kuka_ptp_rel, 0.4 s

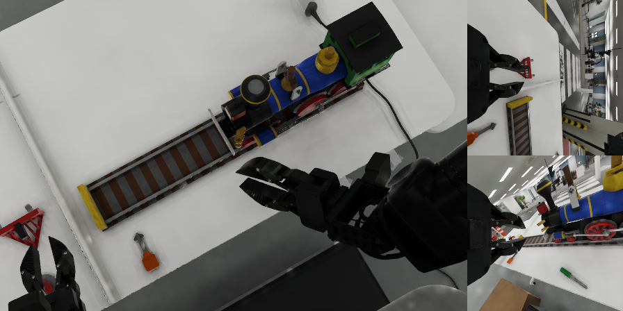R joints -63 -51 123 -126 159 -36 43, 347 -72 147, 69 47 -55, -68 15 -72, 29. L joints -16 60 -73 -93 61 -20 32, 431 293 78, 83 -7 -55, -10 -99 -3, 29. Camera 216 34 1101, 18 -11 -98, -52 -86 0

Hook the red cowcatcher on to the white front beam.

R: GRIP(30.3)
L: PTP_REL {A1 1.48, A2 -2.34, A3 0.92, A4 5.25, A5 0.50, A6 -4.77, A7 -1.11}
L: GRIP(28.0)
